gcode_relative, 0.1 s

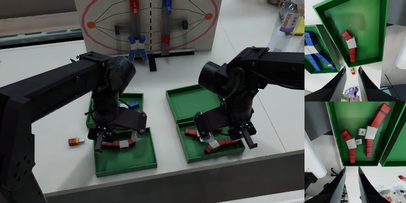R 218 -157 63, 0 -15 -99, 100 8 -1, 28. L 259 177 61, 2 14 -99, -97 24 1, 29. Camera -148 109 715, 60 -8 -79, -14 -99 0

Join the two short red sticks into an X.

T1 G91 G1 X0.4 Y0.1 Z-0.3 A0.0 B0.0 C0.0 S28.7
T2 G91 G1 X0.4 Y1.1 Z-0.4 A-0.2 B0.0 C0.0 S29.1
